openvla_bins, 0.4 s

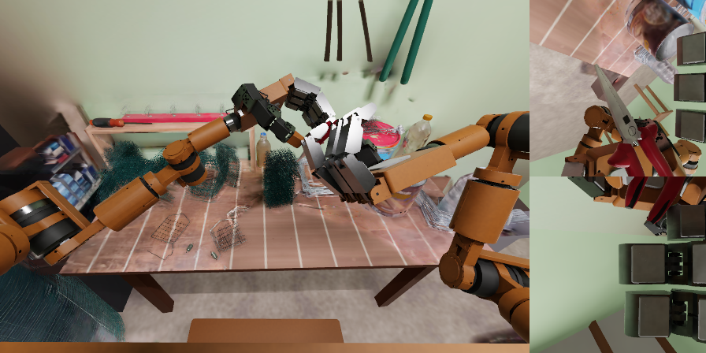R 143 -104 430, -31 -93 22, 55 1 83, 16, tips -134 -55 129, -148 -103 118, -86 -98 114, -65 -124 101. L 92 -88 484, 43 89 -17, 58 -14 80, 74, tips -132 51 136, -167 137 128, -142 165 127, -115 188 116. Base. Head 0 43. Camera 627, 0 -73 -68

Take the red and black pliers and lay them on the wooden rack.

128 128 128 128 128 128 32 128 128 128 128 128 128 128 128 128 128 128 128 130 131 127 128 128 128 155 128 128 128 128 128 128 128 128 128 128 128 128 128 128 128 128 128
